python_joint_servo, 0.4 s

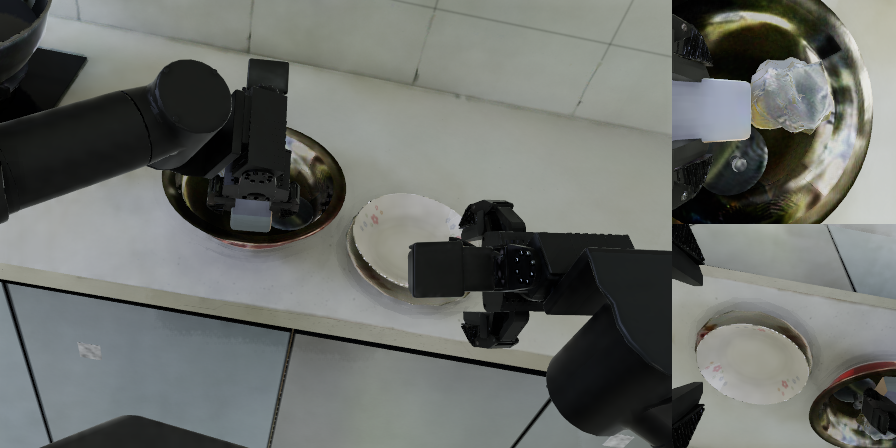R joints -115 -70 96 -134 -9 52 59, 512 -230 133, 59 14 -80, 78 18 60, 82. L joints -105 13 -100 -57 158 32 68, 646 43 47, 44 6 -89, 14 -99 0, 47. Camera -18 -27 708, 71 -5 -70, 9 -98 17
right.servo_j([-2.001, -1.220, 1.679, -2.340, -0.150, 0.901, 1.021])
right.gripper.move(0.082)
left.servo_j([-1.832, 0.221, -1.746, -1.000, 2.754, 0.566, 1.188])
left.gripper.move(0.047)

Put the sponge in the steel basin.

left.servo_j([-1.826, 0.227, -1.751, -1.017, 2.743, 0.545, 1.186])
left.gripper.move(0.062)
